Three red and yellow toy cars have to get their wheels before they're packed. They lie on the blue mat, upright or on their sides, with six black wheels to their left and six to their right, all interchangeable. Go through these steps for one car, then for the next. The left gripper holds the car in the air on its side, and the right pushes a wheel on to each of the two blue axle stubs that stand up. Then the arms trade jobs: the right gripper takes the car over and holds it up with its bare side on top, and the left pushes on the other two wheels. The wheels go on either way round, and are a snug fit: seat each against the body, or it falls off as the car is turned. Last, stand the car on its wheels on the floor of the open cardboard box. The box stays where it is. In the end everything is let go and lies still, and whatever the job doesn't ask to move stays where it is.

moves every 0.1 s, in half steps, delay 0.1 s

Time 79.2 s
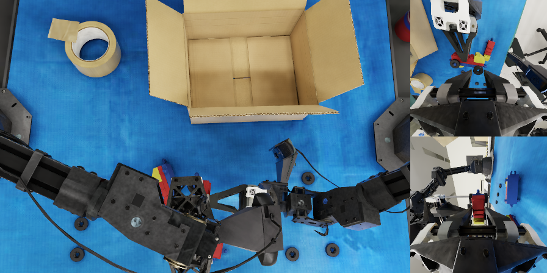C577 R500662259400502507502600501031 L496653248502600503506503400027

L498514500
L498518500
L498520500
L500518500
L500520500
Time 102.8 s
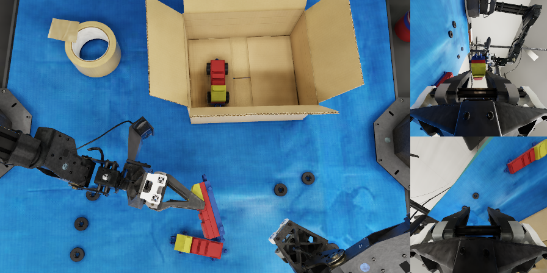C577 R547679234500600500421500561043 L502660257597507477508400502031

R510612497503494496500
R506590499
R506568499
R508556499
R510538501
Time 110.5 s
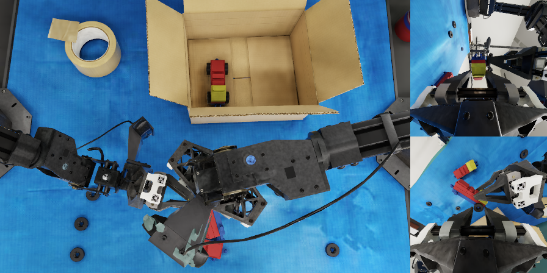C577 R504656264493600498420496559027 L502660257597507477508400502031

R500510500
R500510500
R500510500
R500508500
R500508500
R500508500
R500508500
R500508500
R500506500
R500506500
R500506500
R500504500
R500504500
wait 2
R500502500500500500518
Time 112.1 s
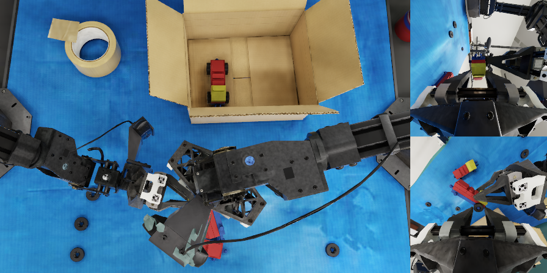C577 R504657264493600498420496559027 L502660257597508477508400502031

R500502500500500500518
R500502500500500500512
hold
hold
R500494500
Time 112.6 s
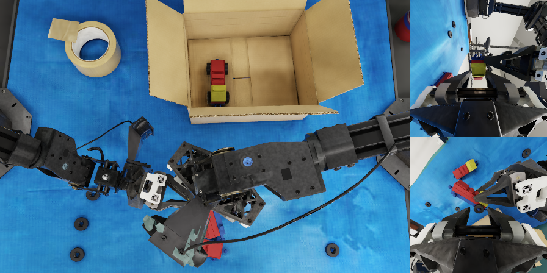C577 R504658264494600499420496559043 L502660257597507477508400502031

R500494502
R500476500
R500456500
R522424503
R544404504500502502500
R584434505499496504500
R613478503500490502500
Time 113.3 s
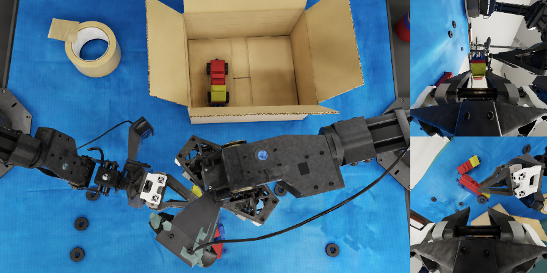C577 R512647265496600499420498560043 L502660257597507477508400502031

R623538501500476498500
R619574500503466496500
R605602500503462494500
R595616501503462492500
R571630500501470492500
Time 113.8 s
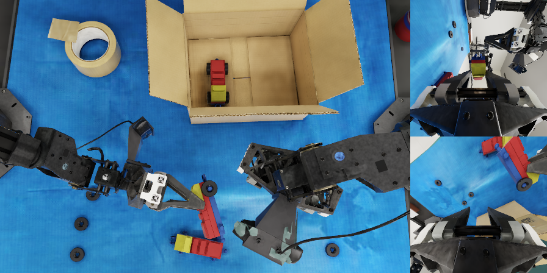C577 R536663266500600500409500541043 L502660257597507477508400502031

R551636499501478494500
R529628498501488496500
R517618496500494498500
R508590497
R506570497
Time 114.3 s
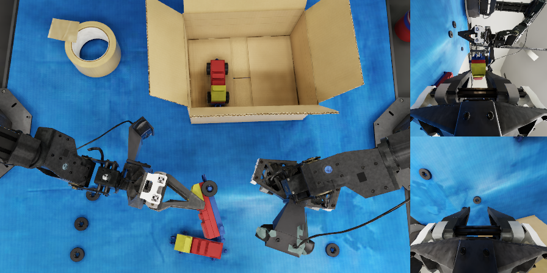C577 R542689266500600500406500533043 L502660257597507477508400502031

R506550497
R506542497
R506528497
R506518497
R508510497
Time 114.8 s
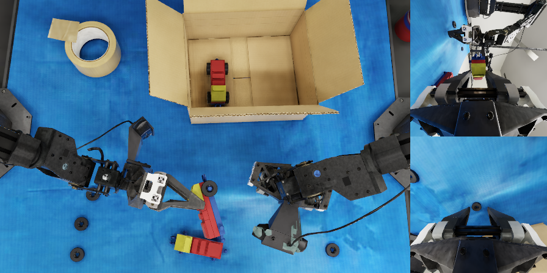C577 R542695266500600500406500533043 L502660257597507477508400502031

R508508497
R508508497
R506508499
R506508499
R504504499
hold
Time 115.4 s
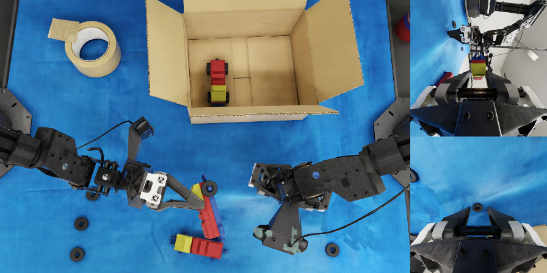C577 R543696266501600500405501532043 L502660257597507477508400502031

hold
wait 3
R500500500500500498472
R500500500500500500472
R498500500500500500484
R498500500500500500490
